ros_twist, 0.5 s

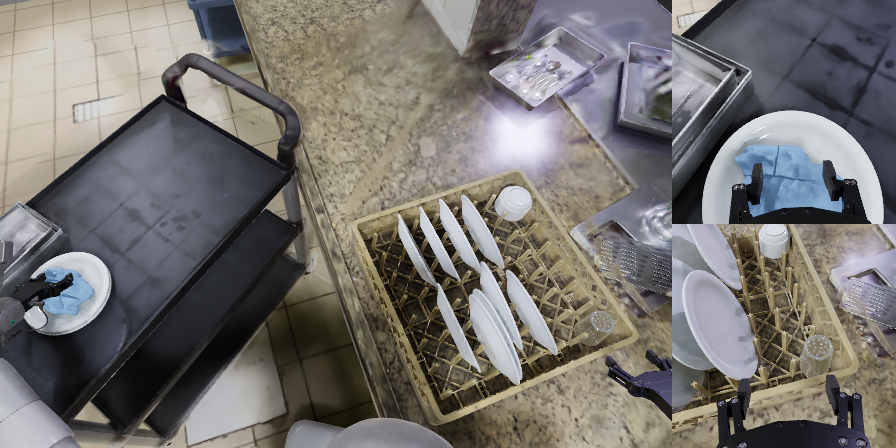R 364 -441 230, 77 27 -58, 35 -94 3, 71. L 316 770 124, 73 15 -67, 21 -98 1, 57. Camera 92 61 1041, 48 10 -87, 21 -98 0

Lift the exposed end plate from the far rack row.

right_twist: {linear: {x: 0.000, y: 0.000, z: 0.000}, angular: {x: 0.00, y: 0.00, z: 0.00}}
right_gripper: {position: 0.071}
left_twist: {linear: {x: -0.013, y: -0.003, z: 0.110}, angular: {x: 0.00, y: 0.00, z: -0.01}}
left_gripper: {position: 0.034}
